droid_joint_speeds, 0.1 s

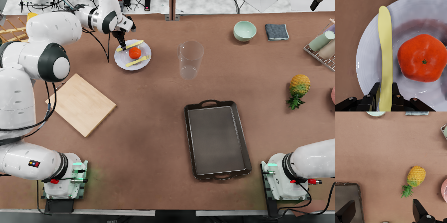R joints 4 -1 -8 -90 1 83 -7, 520 -545 477, -10 1 -99, 8 -100 -2, 89. L joints -14 50 -6 -78 6 128 45, 702 299 53, 0 0 -100, -92 -39 0, 22. Camera -89 14 1026, 36 2 -93, 0 -100 -2

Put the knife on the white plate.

[0.00, 0.00, 0.00, 0.00, 0.00, 0.00, 0.00, 0.00, 0.00, 0.00, 0.00, -0.01, 0.00, 0.01, 0.00, 0.96]
